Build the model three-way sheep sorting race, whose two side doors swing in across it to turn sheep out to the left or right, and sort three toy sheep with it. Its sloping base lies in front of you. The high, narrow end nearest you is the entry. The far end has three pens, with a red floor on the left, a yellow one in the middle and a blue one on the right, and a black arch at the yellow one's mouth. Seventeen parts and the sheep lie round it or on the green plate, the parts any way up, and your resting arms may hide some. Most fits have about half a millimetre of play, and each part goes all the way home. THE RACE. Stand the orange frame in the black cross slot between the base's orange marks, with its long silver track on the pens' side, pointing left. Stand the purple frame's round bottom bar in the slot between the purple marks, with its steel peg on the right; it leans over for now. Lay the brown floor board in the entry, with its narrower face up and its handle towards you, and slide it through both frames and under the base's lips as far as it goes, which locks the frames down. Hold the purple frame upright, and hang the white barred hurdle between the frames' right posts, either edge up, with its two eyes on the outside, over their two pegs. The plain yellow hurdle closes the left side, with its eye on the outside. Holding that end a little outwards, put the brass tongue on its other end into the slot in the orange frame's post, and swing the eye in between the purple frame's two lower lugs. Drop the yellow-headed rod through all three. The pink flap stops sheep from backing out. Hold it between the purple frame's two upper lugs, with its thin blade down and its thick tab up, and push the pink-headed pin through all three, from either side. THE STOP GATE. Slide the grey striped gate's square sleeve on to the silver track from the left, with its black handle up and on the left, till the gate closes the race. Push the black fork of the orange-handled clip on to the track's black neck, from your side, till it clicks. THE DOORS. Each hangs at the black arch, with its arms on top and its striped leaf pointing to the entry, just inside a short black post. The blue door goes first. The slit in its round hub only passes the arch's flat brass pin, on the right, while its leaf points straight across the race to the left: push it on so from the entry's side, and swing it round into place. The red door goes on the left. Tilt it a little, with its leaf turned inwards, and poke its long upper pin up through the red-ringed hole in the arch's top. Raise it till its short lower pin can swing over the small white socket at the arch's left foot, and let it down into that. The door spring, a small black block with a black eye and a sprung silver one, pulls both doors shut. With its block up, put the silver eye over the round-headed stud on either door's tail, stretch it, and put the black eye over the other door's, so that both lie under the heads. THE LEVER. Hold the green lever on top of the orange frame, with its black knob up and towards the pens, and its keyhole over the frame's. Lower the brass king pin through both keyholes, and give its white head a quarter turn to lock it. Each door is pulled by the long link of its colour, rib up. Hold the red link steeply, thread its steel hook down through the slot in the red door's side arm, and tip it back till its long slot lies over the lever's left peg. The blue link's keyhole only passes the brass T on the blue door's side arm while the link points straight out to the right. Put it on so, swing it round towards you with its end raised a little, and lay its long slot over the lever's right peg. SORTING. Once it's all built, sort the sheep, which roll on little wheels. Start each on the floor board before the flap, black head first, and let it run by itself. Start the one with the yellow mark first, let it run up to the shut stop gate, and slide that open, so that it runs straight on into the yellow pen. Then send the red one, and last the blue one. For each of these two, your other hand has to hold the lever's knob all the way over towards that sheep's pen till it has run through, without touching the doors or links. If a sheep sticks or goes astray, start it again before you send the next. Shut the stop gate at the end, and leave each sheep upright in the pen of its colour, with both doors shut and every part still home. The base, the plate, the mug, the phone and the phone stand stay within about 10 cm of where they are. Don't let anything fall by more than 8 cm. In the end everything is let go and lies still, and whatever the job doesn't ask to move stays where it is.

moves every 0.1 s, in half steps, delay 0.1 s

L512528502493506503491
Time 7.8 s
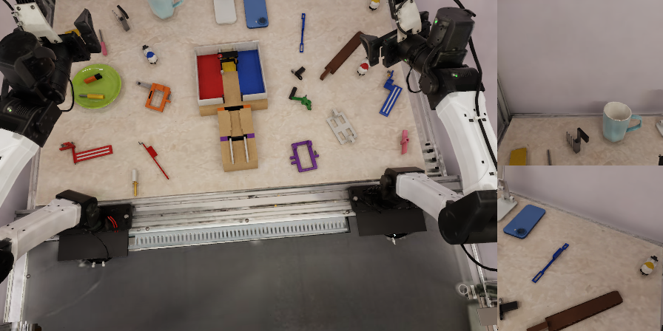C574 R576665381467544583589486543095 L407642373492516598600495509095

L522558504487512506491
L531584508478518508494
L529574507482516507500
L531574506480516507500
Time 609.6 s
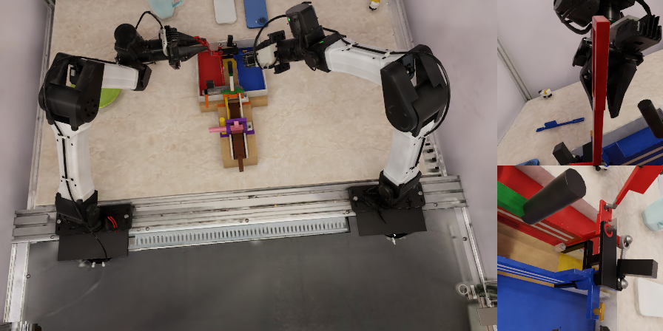C574 R502704389423557526481439577024 L472693391599493508510533406017

hold
L500496500
L500494498
L500492498504500501490
L500490498
L500488500506500499490
L500486498506500499490
L500484498506500499490
L498480498508500499490
L498478500508500499490
L498478498508500499490
L500474498508500499490
L500472498508500499490
L500472498508500499490
L498472498508500499490
L498472498508500499490
L498472498509500498490
L500474498509500498490
L500474498511500498490
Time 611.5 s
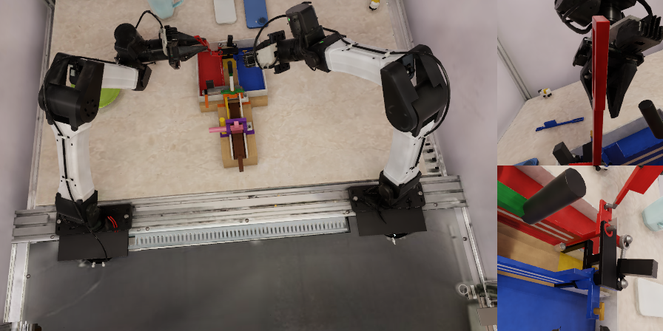C574 R502704389423557526481439577024 L472693391599493508510533406017

L500474498511500498490
L498474498511500498490
L498476498511500498490
L498476498511500498490
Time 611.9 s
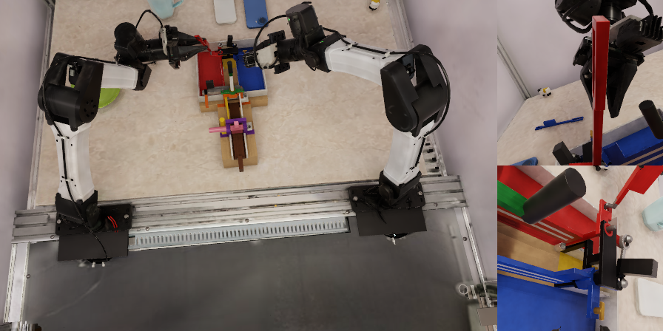C574 R502704389423557526481439577024 L472693391599494508510532406017

L501476496511500498490
L499476496511500498490
L499478496511500498490
L498478498511500496490
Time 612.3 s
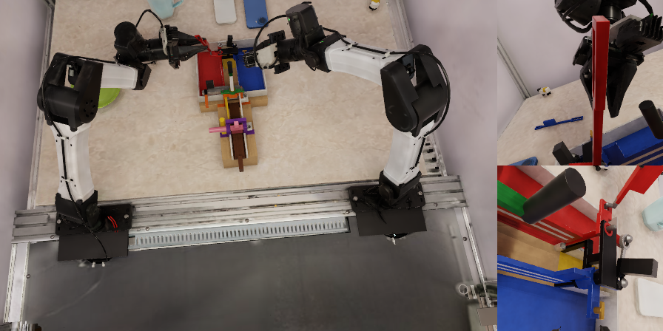C574 R502704389423557526481439577024 L472693391599494508510532406017

L500478498511500496490
L500480498509500496490
L500480500509500496490
L500480500509498496490
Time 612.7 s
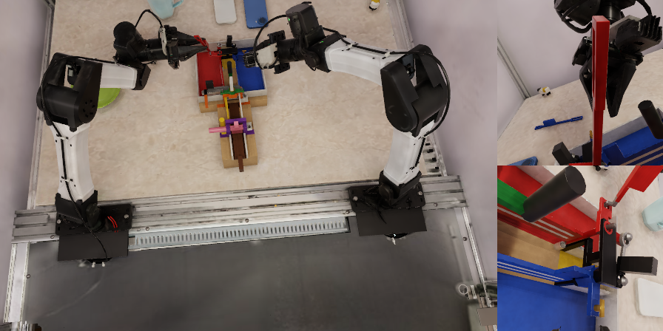C574 R502704389423557526481439577024 L472693391600494508509532406017

L500480502509498496490
L502480502509498496490
L502480502509498498490
L502482502509498498490
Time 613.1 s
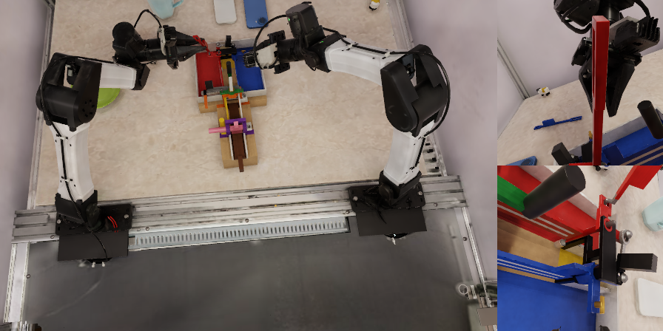C574 R502704389423557526481439577024 L471692391600494508509532406017

L501482504509498498490
L501482504509498498490
L501482504509498498490
L502482502509498498490
L501484504509498498490
L502484502509498498490
L502484502509498498490
L502484502509498498490
L501484504509498498490
L502484502509498498490
L500488502502498498490
L498492502496500499490
L498492502
L496494501
L495496503496500497490
L495498503
L493500505495500495490
L493504505495500495490
L493506505495500495490
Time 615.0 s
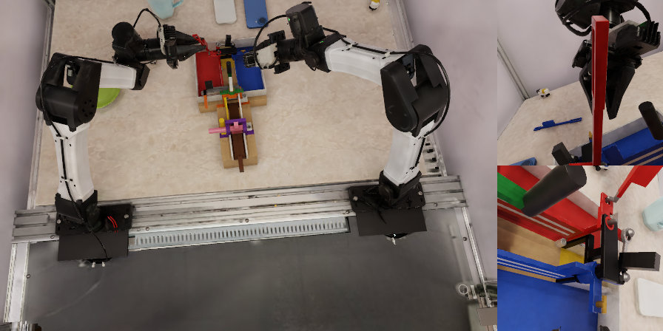C574 R502704389423557526481439577024 L471691390599493507509530405017

L493510507497500495490
L492514509495498495490
L492518511495498495490
L492524513492498497490
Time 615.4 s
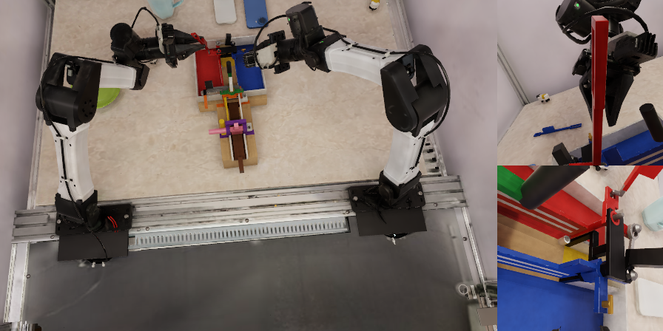C574 R502704389423557526481439577024 L471689390599491506509531405017

L491528515492498497490
L491532517491496496490
L491536517491496496490
L490540519491494496490
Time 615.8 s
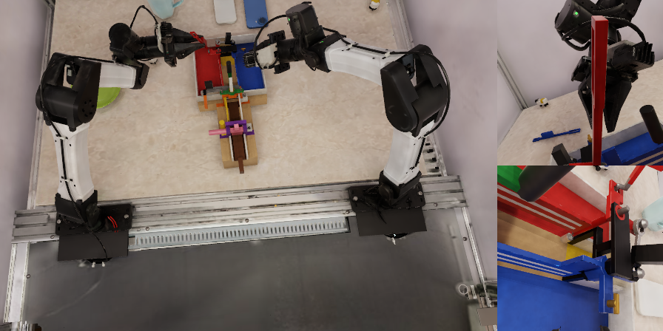C574 R502704389423557526481439577024 L471687389599490505507530405017

L490542519492494497490
L491542517492494497490
L492534513496494497490
L495516505503494496490
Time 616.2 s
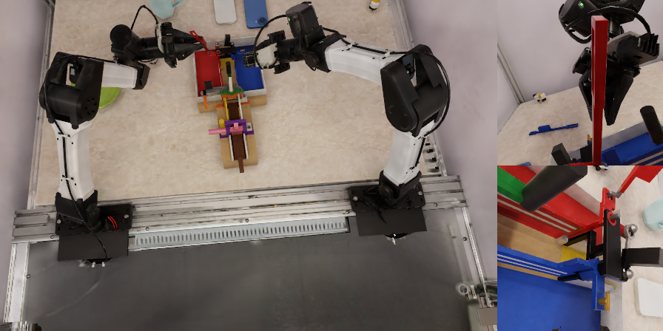C574 R502704389423557526481439577024 L470692391599490506508525403017

L498500500507496495490
L498502500509496496490
L498500500509496496490
L500500500509496498490
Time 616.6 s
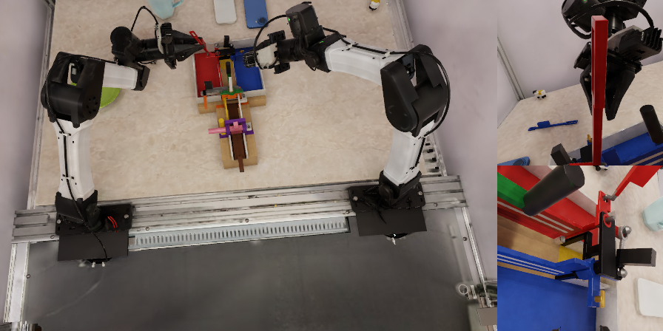C574 R502704389423557526481439577024 L470693392599490506509523403017

L500500500509496498490
L500500500509496498490
L500502500509496498490
L500502500506496499490
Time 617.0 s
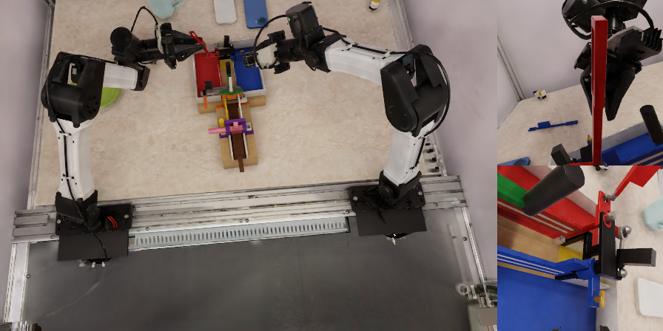C574 R502704389423557526481439577024 L470693391599489506509523403017

L500502500506496499490
hold
L500502500504496503490
hold
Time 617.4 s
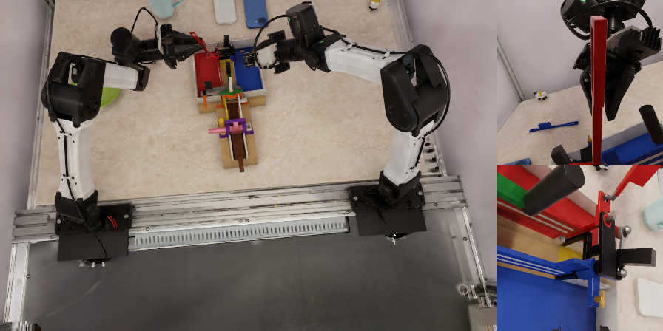C574 R502704389423557526481439577024 L470693391599489506509525404017

L500502502
L499502504493496505490
L499502506491496506490
L501502506488498508490
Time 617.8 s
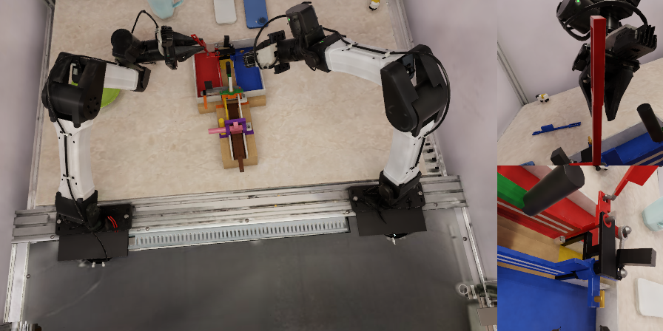C574 R502704389423557526481439577024 L470693391599489506509530405017

L501502506486498508490
L501502506484498507490
L499502504484500507490
L499502504484500507490
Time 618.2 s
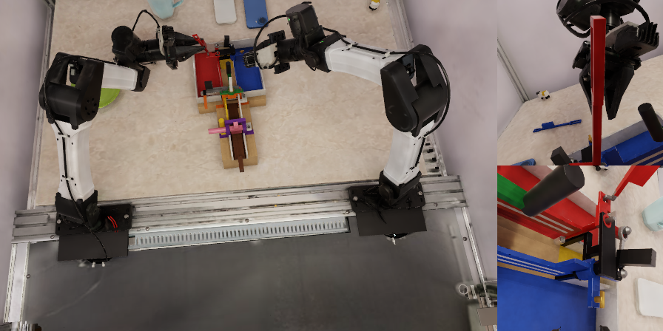C574 R502704389423557526481439577024 L471692391599491507510529405017

L500502502486500508490
L502502500486500508490
L502502500486500508490
L502502498489502506490
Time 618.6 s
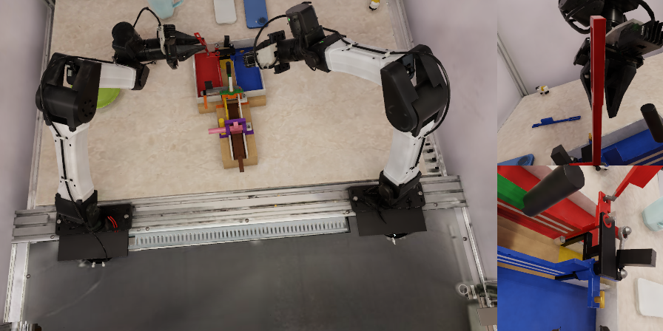C574 R502704389423557526481439577024 L471692391599495509510526404017

L501502496491504504490
L501502494493504505490
L501500494493504505490
L501500492493504505490
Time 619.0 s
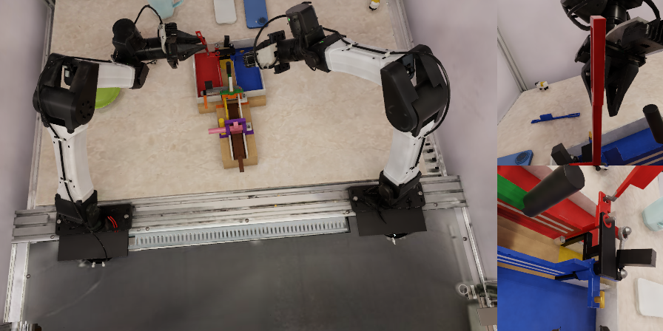C574 R502704389423557526481439577024 L472692391599497510510525404017

L501500492493504505490
L502500490495506503490
L502500490495506503490
L502500490497506504490
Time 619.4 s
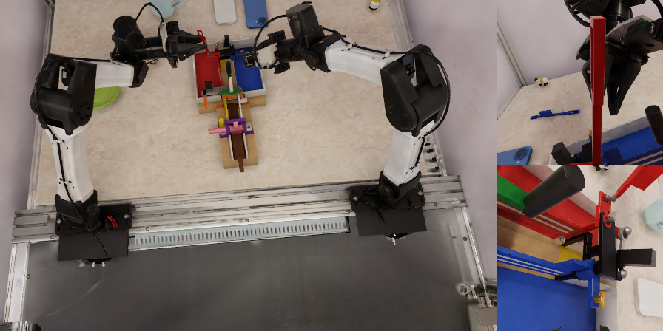C574 R502704389423557526481439577024 L472692392599499511511523403017

L502498490498506502490
L502498490498506502490
L500498490498508500490
L500498490498508500490
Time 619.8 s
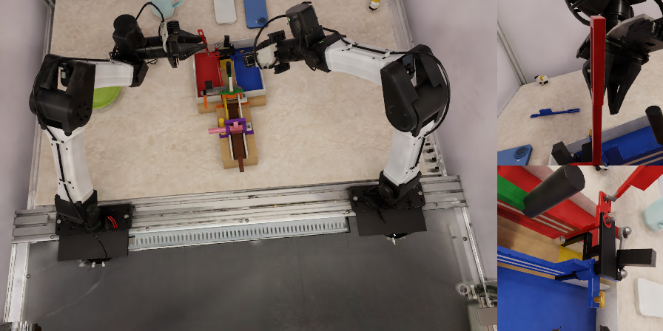C574 R502704389423557526481439577024 L472692392599500511511523403017

L500498490498508500490
L499498492498506500490
L499498492498506500490
L501498492498506500490
L501498492
L501498492
L501498492
L501498492
L501498494
L501498494
L501498494
L501498494
L501500494
L501500494
L503500494
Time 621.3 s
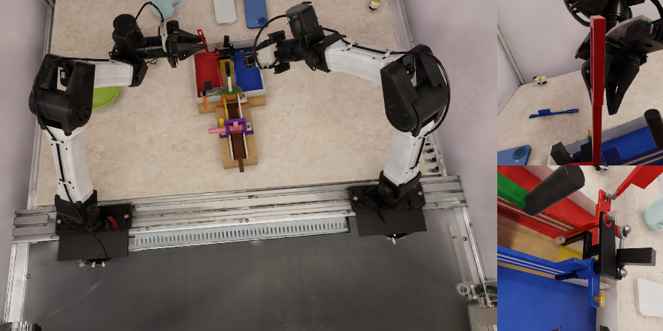C574 R502704389423557526481439577024 L472692392599500510510523403017

L503498494
L503500496
hold
hold
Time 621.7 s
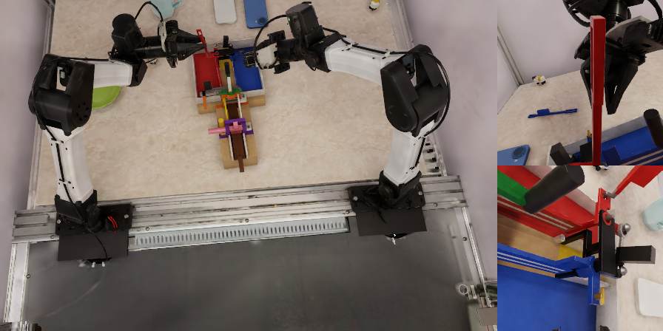C574 R502704389423557526481439577024 L471692391600500510509522403017

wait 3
L502500500504498501490
hold
L502500498506498501490
L502500498508496503490
L502502498508496503490
L502502498508494503490
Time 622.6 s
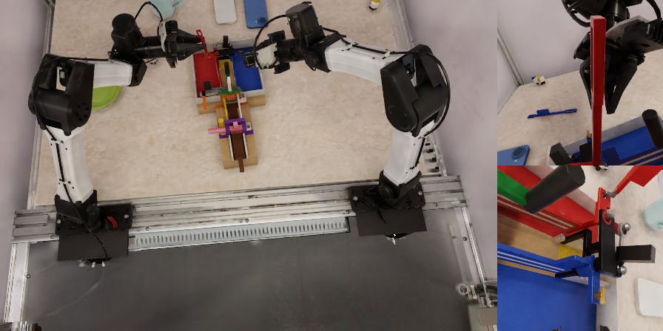C574 R502704389423557526481439577024 L471692391600500509509523403017

L502502498508494503490
L502502498508492501490
L500502498508492501490
L500502498508490501490
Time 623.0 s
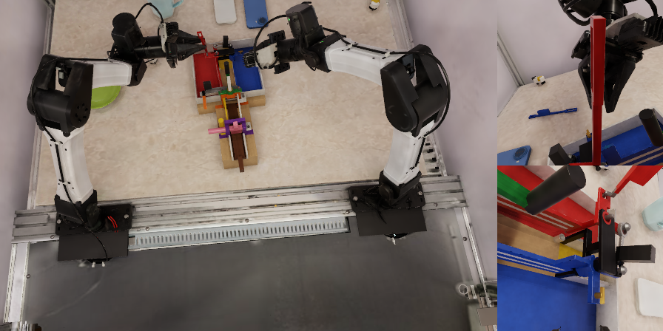C574 R502704389423557526481439577024 L471692391600501509509526404017

L502502498510490502490
L502504498509490504490
L502504500509490504490
L502504500509490504490
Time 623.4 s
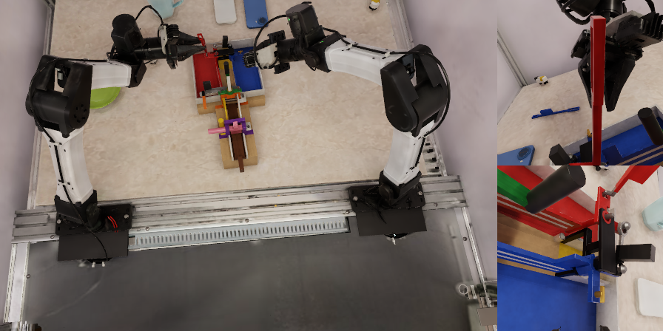C574 R502704389423557526481439577024 L471692390599502510510529405017

L502504500509488504490
L504504501509488504490
L502506500509488504490
L502506500508490501490
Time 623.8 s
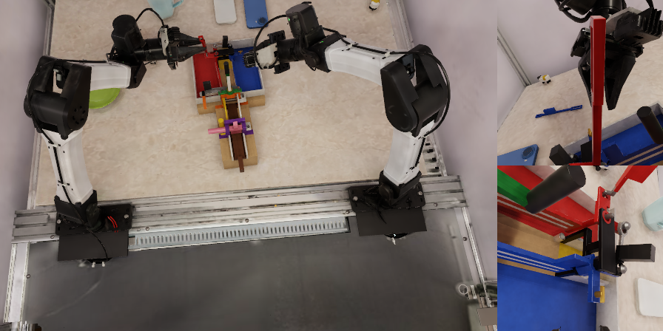C574 R502704389423557526481439577024 L472692390599503512511533406017

L502506500510490502490
L502506500510488502490
L502506500509488504490
L502506500509488504490
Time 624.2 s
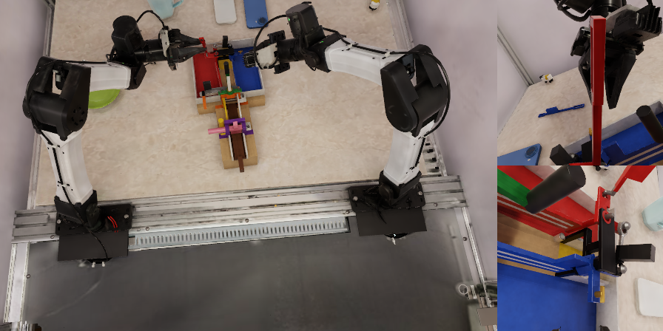C574 R502704389423557526481439577024 L472692389599503514512536407017

L502508500509490504490
L502508500510490502490
L502508500508490501490
L502508500508490501490
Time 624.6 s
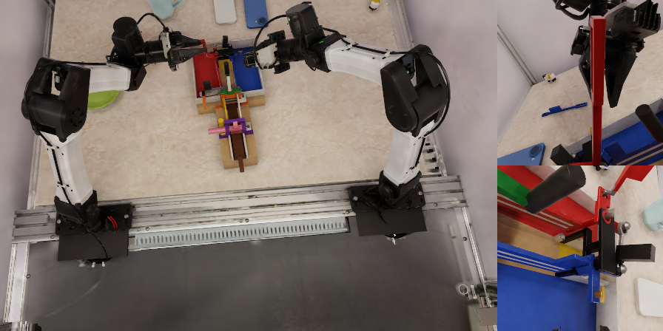C574 R502704389423557526481439577024 L472692389599504515513539409017

L502508500508490501490
L502508500508490501490
L502508500508490501490
L502508500508490501490
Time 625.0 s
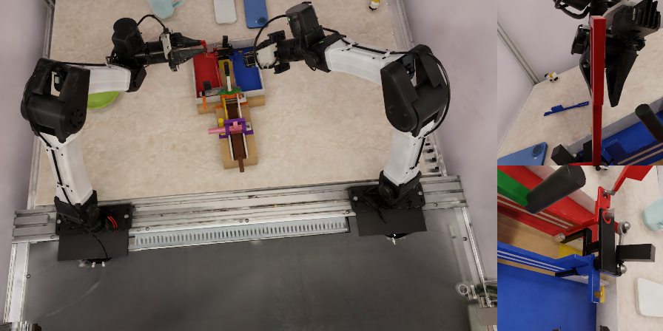C574 R502704389423557526481439577024 L472692389598504517514541410017

L502508500506492501490
L502508502504494503490
L502508502
L501508504
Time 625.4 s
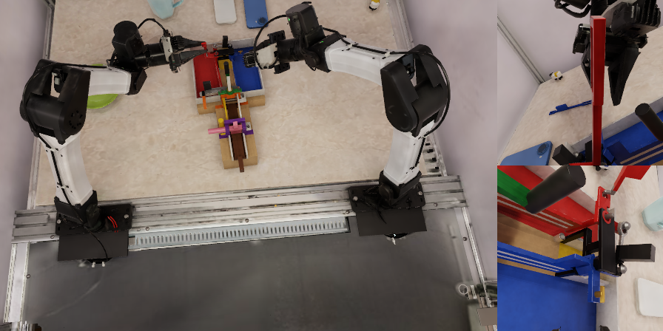C574 R502704389423557526481439577024 L472692388598504519516544412017

L501506504
L501506504
L501506504
L499506504
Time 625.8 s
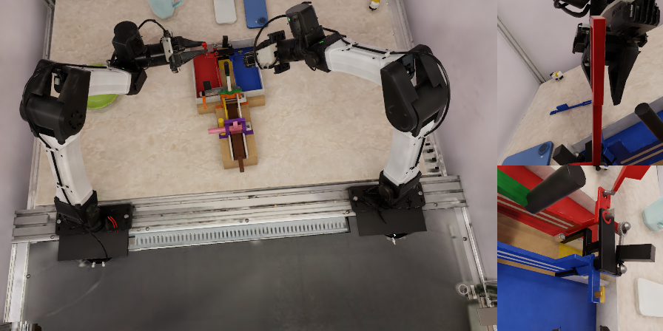C574 R502704389423557526481439577024 L472692388598504520516545412017

L499506504
L499506504
L499506504
L499506504
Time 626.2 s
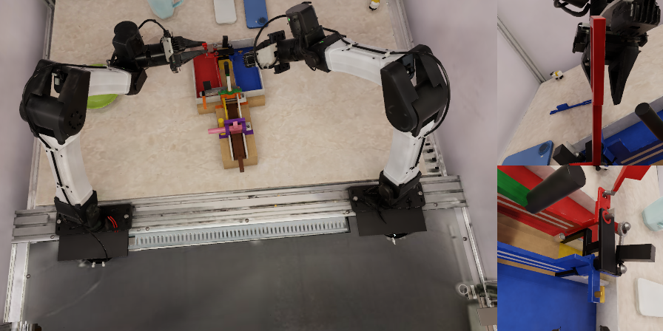C574 R502704389423557526481439577024 L472692388598504520516545412017

L499506504
L500506502
L500506502
L500504502
L500504502
L500506502
L500506502
L500506502
L500506502
L500506502
L500506500
L500506500
L500506500
L500504500
L500504500
L500504500
L500504500
L500504500
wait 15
L498502500
L498500498
hold
hold
R486484499485506505493
R474468499468510510493
R458446505454514516495
R452436507445516520500
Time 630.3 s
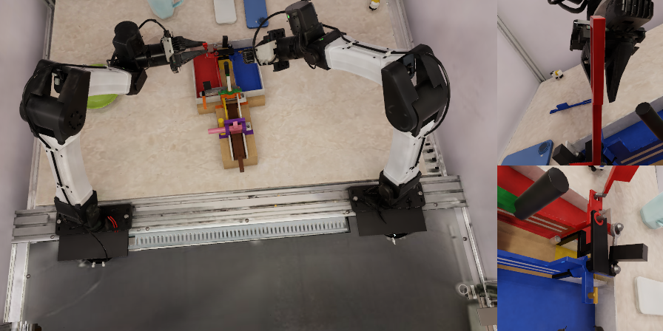C574 R501701390422557526485442580017 L472693388598504520516545412017

R450448497437514521500
R452464487431514520500
R452482483429512520500
R452492483429512520500
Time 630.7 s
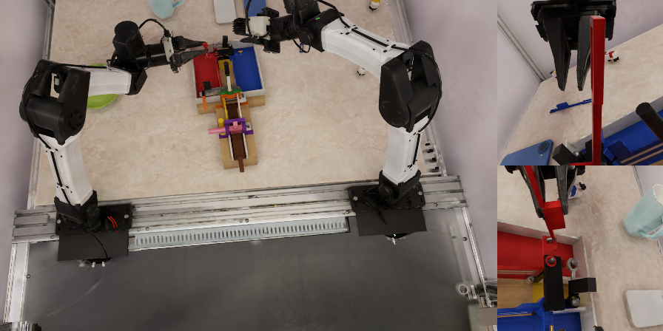C574 R494690394418553522498460592017 L472693388598505521516544412017

R454508485430512518500
R456516486432512518500
R454524487436510517500
R451528489443508514500
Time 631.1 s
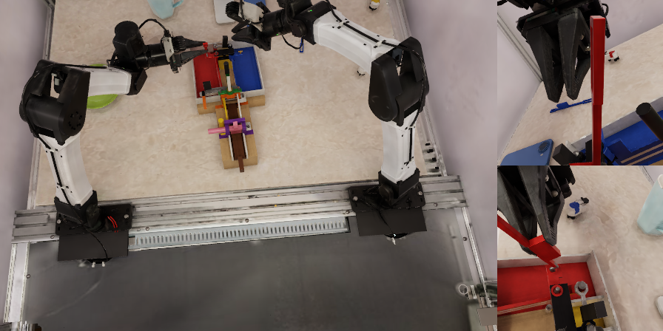C574 R488690395415551513510491599017 L472693388598505521517544412017

R459518488457504510500
R462514487470500509500
R466512486479498506500
R470508488486498508500
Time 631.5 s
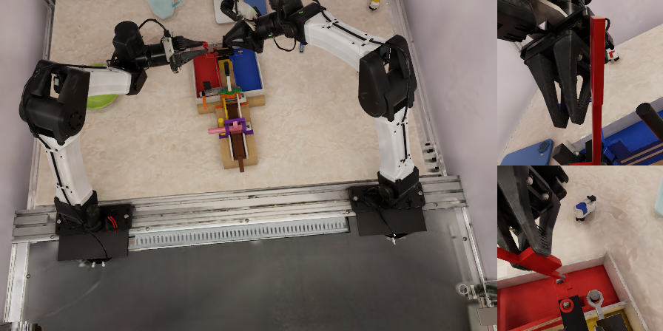C574 R485694395414550508513507599017 L472692388598505521517544412017

R470514488491496506500
R472514487493496505500
R472514489497496506500
R472516489497494504500
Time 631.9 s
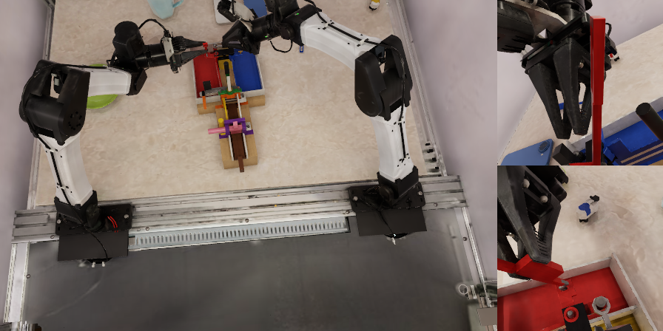C574 R482696395413550506514512598017 L472692388598505521517545412017

R473516491499494504500
R477512492499496504500
R479506494
R481498494501496504500
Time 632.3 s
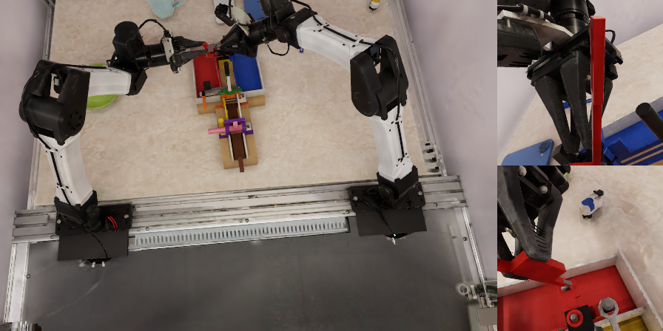C574 R481698394414550505513514598017 L472692388598505521517545412017

R483498495501496504500
R485498495
R485498495
R487498495
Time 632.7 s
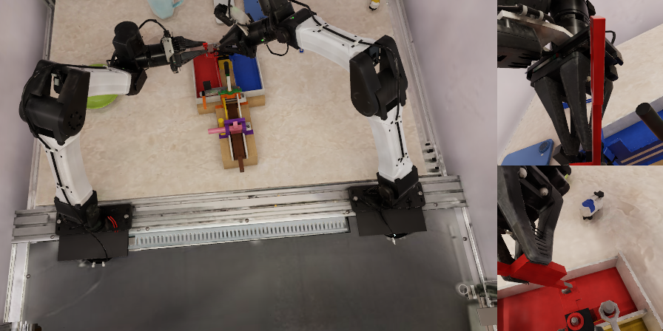C574 R480699394413550505513513598017 L472692388598505521517545412017

R489496496
R494494499
R498494500
hold
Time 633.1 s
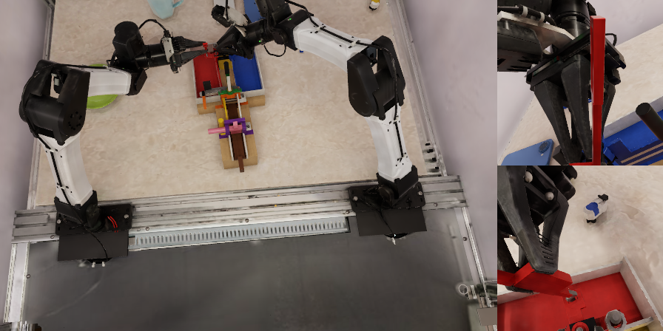C574 R478698393413549504512513598017 L472692388598505521517545412017

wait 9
R502504500
R500506502
R498506502
R498508502
R496508501
R496510501
R494512501
R492514501
R490514500
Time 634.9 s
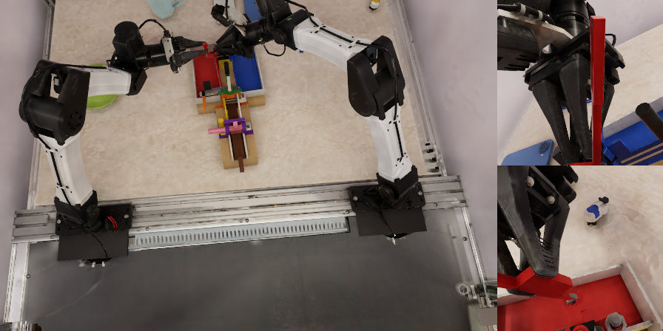C574 R478698393412548504511513598017 L472692388598505521517545412017

R490514500
R488514500
R486514499
R486512499
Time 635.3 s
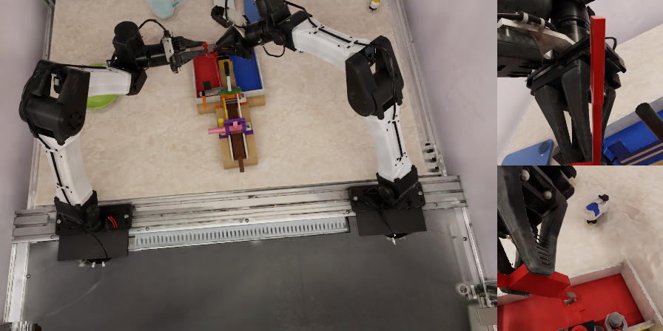C574 R478700393412548503511514598017 L472692388598505521517545412017

R486510501
R486508501
R485508503
R487506504
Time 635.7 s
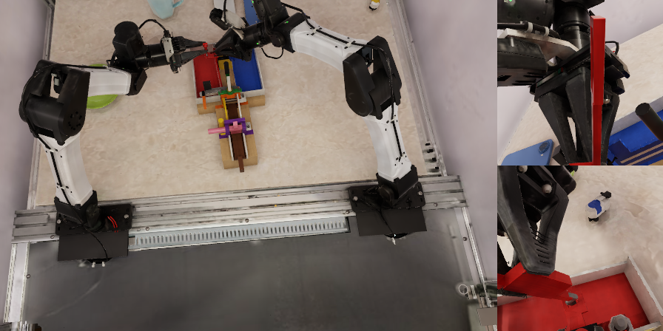C574 R477701393413548502511515598017 L472692388598505521517545412017

R489506504
R491506504
R491508502
R493508503
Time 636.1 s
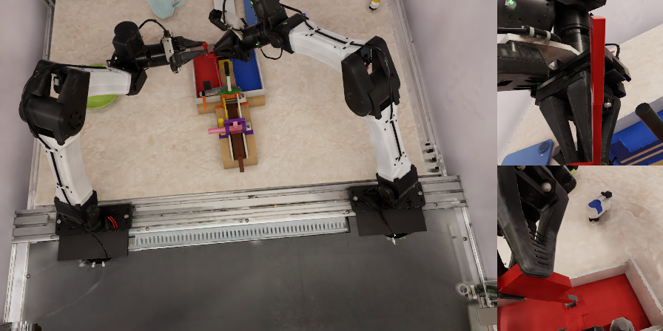C574 R476702393412548503511514598017 L472692388598505521517545412017

R494510501
R494512499
R496514499
R496514499
